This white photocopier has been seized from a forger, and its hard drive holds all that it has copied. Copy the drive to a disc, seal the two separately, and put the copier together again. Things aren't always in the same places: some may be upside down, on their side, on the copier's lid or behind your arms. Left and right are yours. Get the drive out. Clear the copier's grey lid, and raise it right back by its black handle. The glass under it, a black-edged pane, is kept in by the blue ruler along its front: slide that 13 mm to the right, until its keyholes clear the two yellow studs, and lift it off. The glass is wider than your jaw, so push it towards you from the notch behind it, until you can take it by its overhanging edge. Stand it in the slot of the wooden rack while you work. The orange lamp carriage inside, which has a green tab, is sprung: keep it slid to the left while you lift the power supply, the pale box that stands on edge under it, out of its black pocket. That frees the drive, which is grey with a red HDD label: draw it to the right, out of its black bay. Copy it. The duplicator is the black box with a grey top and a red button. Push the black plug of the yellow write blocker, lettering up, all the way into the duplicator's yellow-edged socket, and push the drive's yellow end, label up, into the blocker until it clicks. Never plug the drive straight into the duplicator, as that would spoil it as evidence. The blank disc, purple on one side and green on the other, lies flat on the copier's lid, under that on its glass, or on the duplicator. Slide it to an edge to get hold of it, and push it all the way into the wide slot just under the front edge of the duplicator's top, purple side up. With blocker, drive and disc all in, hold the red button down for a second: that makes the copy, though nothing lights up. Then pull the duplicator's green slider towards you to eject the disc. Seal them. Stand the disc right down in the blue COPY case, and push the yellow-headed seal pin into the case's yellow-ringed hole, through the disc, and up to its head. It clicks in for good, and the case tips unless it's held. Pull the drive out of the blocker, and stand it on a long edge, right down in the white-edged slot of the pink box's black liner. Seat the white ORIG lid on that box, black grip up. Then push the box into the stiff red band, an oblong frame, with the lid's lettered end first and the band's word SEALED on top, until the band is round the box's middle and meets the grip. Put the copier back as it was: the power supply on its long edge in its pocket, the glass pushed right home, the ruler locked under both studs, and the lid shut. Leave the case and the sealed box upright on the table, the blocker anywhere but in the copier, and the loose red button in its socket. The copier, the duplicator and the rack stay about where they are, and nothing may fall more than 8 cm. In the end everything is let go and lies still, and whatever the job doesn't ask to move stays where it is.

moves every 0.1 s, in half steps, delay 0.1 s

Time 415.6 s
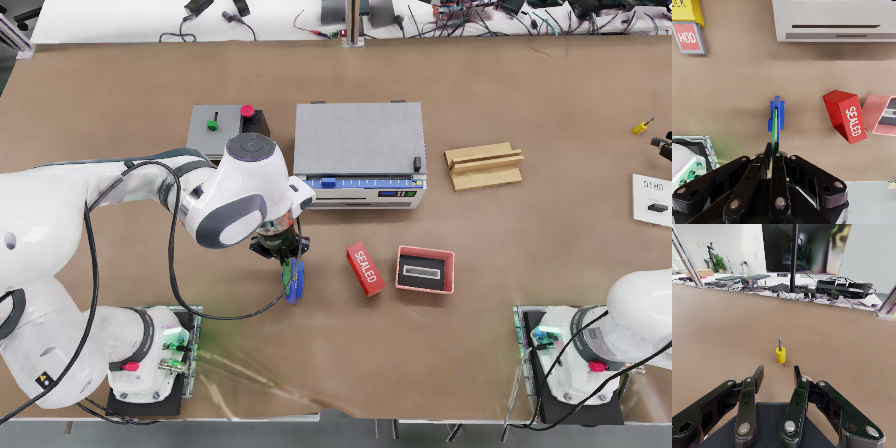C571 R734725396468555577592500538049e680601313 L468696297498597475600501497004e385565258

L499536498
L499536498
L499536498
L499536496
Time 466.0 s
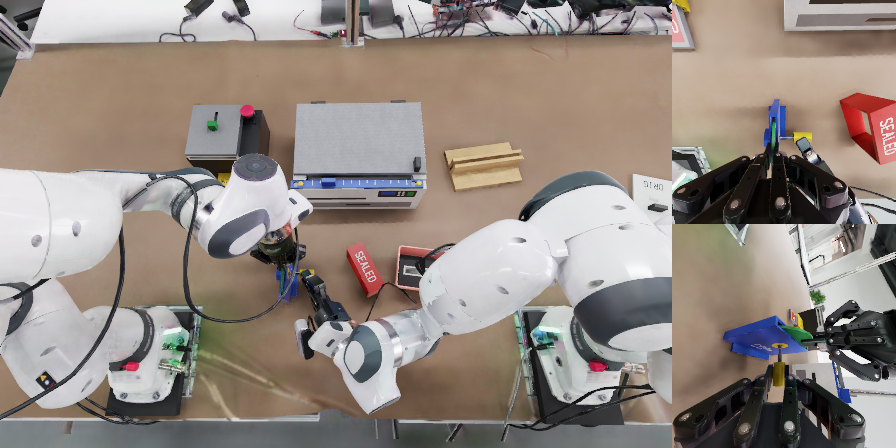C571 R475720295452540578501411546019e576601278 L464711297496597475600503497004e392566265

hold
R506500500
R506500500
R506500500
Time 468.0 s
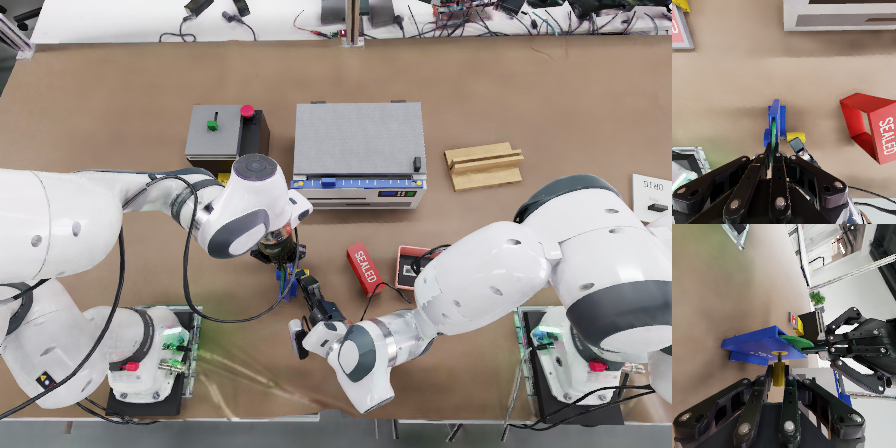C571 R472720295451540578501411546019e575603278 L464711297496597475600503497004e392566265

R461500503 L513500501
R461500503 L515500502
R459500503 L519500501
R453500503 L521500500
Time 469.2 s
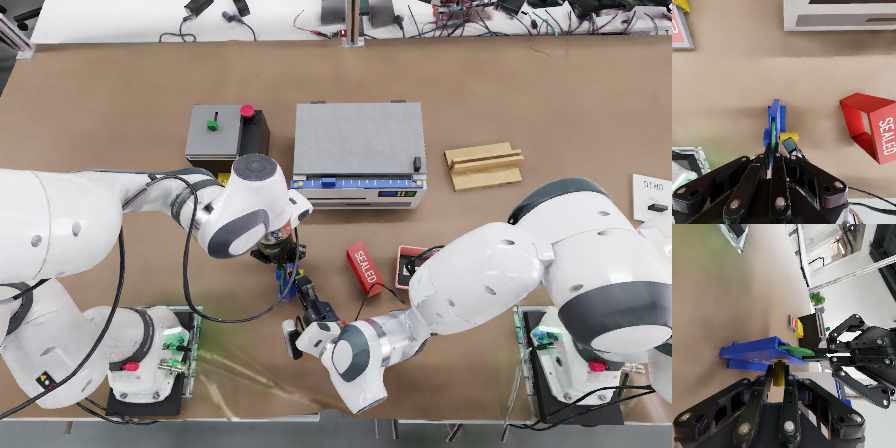C571 R469720295451539578501411546019e574605278 L464711297496597475600503497004e392566265

R461500503 L523500500
R462502505 L523500500
R464502504 L523500500
R466502504 L523500500
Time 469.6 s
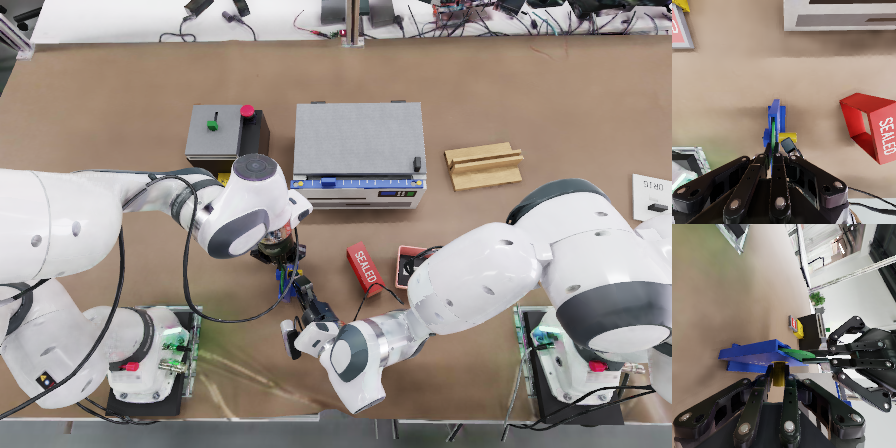C571 R468720295451539578501411546019e573605278 L464711297496597475600503497004e392566265

R466500504 L523500500
R474500503 L519500501
R480500504 L515500500
R486500502 L511500501
R492500502 L506500500
R498498501 L502500499
R502498501500500500490 L500500500
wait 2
R502498501500500500516 L500500500500500500522
R502498501500500500516 L500500500500500500522
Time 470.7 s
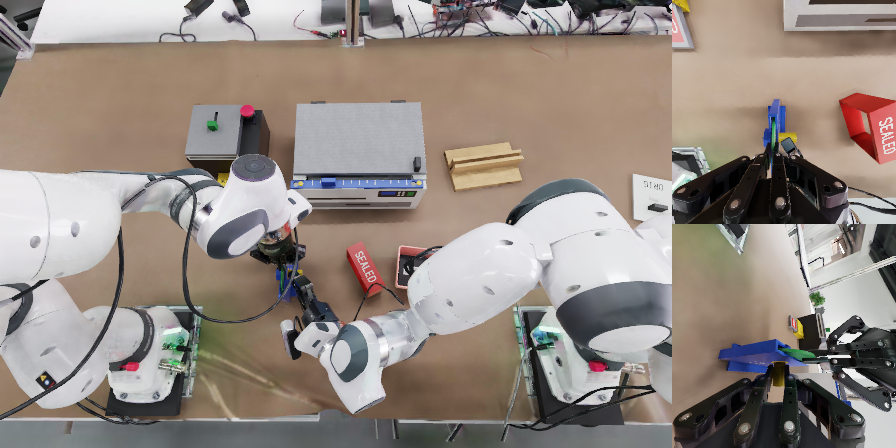C571 R468720295451539578501411545019e573605278 L464711297497597475600502497004e392566265

R502498501500500500516 L500500500500500500522
R500496500500500500509 L505498503500500500509
R496492499 L508494506
R494492500 L508494506
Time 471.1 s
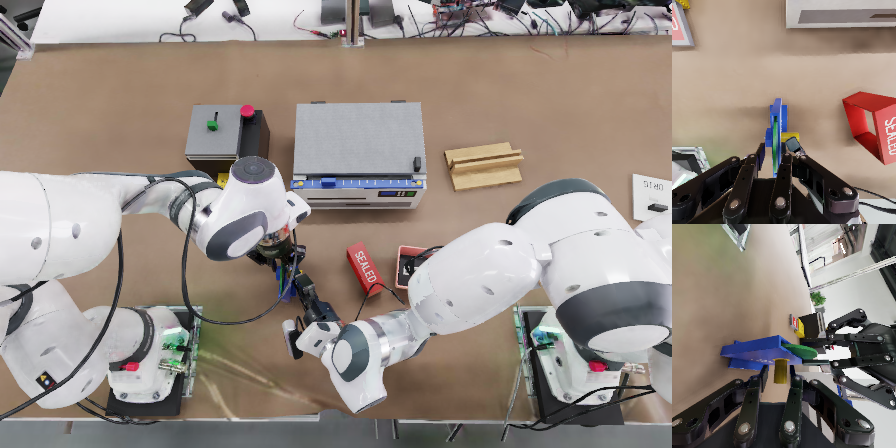C571 R469721295451540578500411545035e573605278 L463711297496597475600503496026e392566265

R494492500 L508494506
R494492500 L508494506
R494492500 L507494504
R496492499 L505496503
R496494499
hold
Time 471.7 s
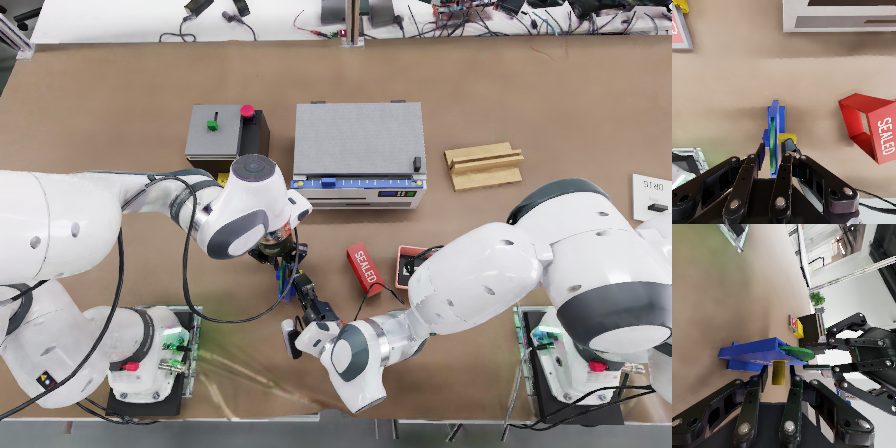C571 R468720295451539578501411545035e573605278 L464711298497597476600502497026e392566265

L497502497
L497502497
hold
hold
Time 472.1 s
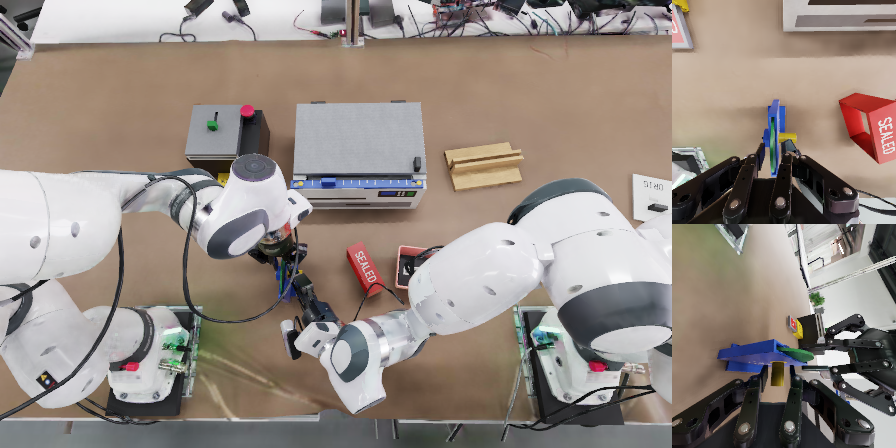C571 R468719295451539578501411545035e574605278 L464711297497597475600502497026e392566265

hold
hold
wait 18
R518500491 L500478506
R535496484 L501458512
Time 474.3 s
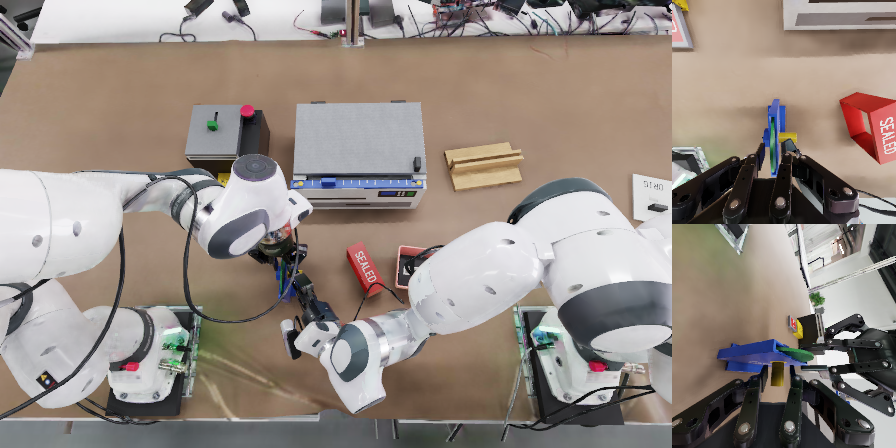C571 R468720295451539578501411545035e574605278 L464711297497597475600503497026e392566265

R550490478 L501434518
R560480477 L498414523
R561470481 L486414539506502500540
R560468485500504506500 L475420553511504501540
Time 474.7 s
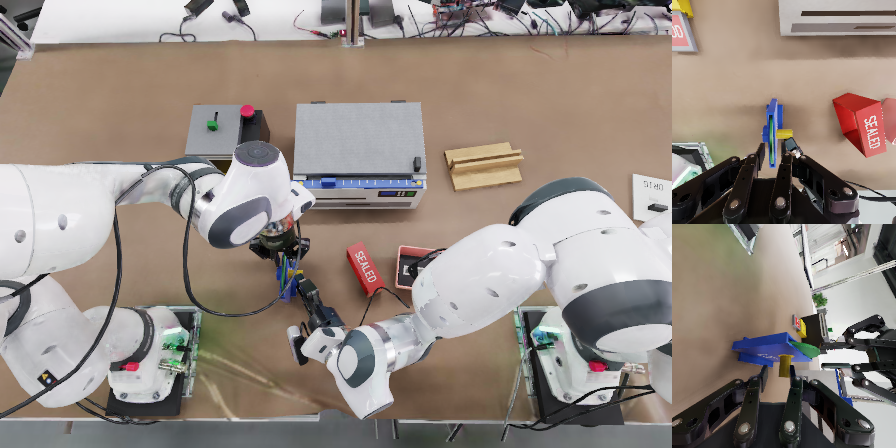C571 R471721292451541577498411546035e574604278 L466706299497596473600503497026e391566264

R546468495502504506500 L459446568513504501540
R534472503502506506500 L448468579515506502540
R525474507502506506500 L452484564511506501534
R519478507500506506500 L447504561511508501521
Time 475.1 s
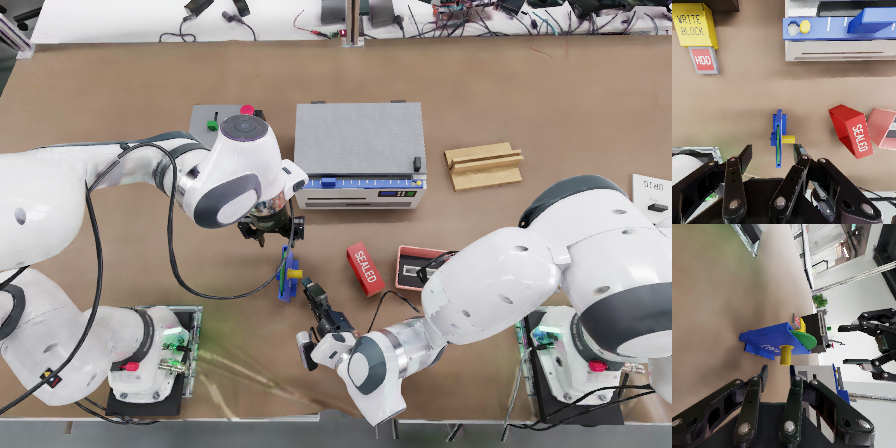C571 R477720289450541576497411546035e576601277 L462697309496597478600503497071e387565261

R517480508500506506500 L445518561513508501508
R517480508500506506500 L439530565515510500500
R516480504500504506500 L436544566515510500500
R511484503 L433554565515508500500
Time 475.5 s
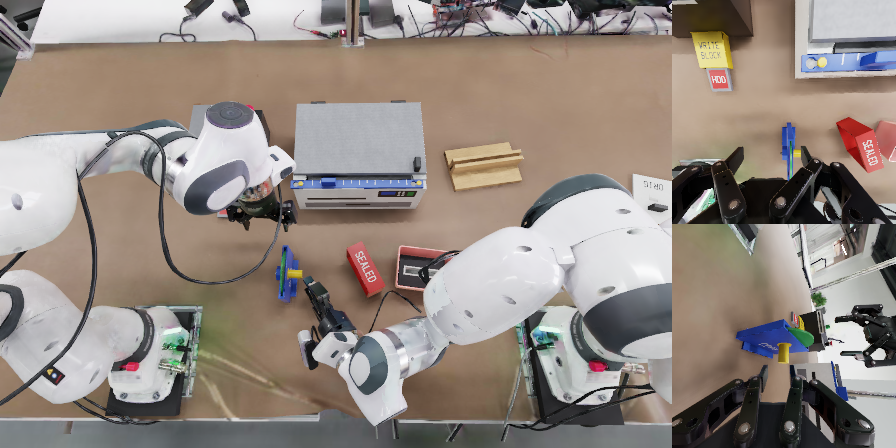C571 R478719290451540577499411546035e577600276 L455698319495598482600504495085e386565262

R506490500 L433558565515508500500
R502496499 L449546548510508499500
L451544547512508499500
R498506499 L448542552514508498500
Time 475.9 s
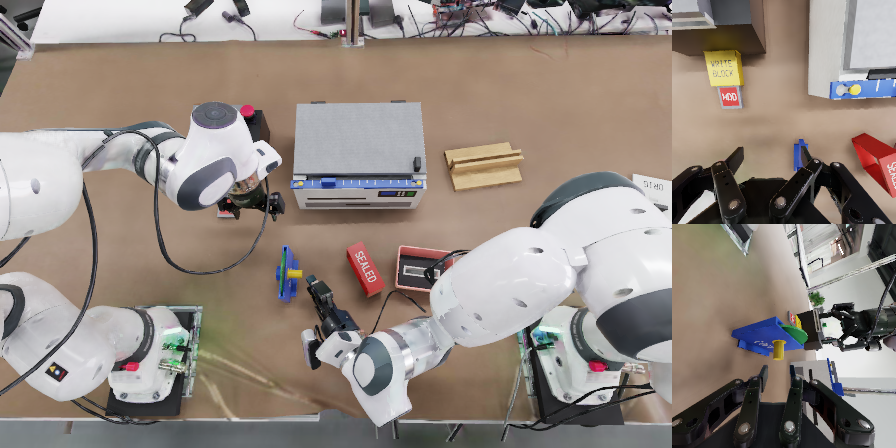C571 R479717290451539578501411546035e578598276 L447705328495599487600504494085e387566266

R496506499 L442546560518506499500
R496506499 L451536547514506498500
R496506499 L448534550516506498500
R496506499 L447530557518506497500
